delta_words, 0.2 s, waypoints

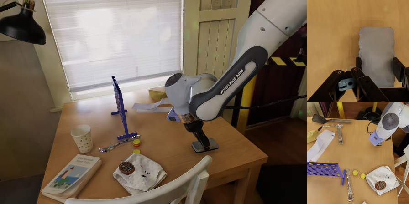R 179 551 625, 38 92 8, 26 -2 -97, 52. Camera 595, -3 47 88, 100 7 0

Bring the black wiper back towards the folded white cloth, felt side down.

R left 51 up 4 away 9 tipaway 1 ccw 8 tipright 1 close 41
